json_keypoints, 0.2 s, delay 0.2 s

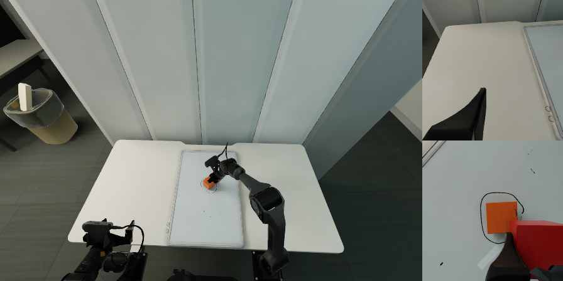R 403 -84 117, 24 22 -94, 64 -77 -2, 50. L 113 304 288, 84 1 -55, -4 -100 -8, 100. Camera -74 -52 1000, 65 0 -76, -1 -100 0
{"right": {"points": [373.6, -110.2, 230.6, 380.2, -56.8, 117.7, 425.1, -110.5, 116.7]}, "left": {"points": [12.3, 303.5, 354.0, 110.2, 244.6, 283.7, 115.5, 363.9, 293.3]}}

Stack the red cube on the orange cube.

{"right": {"points": [376.0, -77.1, 226.9, 381.3, -26.7, 113.4, 425.3, -74.1, 112.8]}, "left": {"points": [12.4, 303.5, 354.1, 110.3, 244.6, 283.9, 115.6, 363.9, 293.4]}}
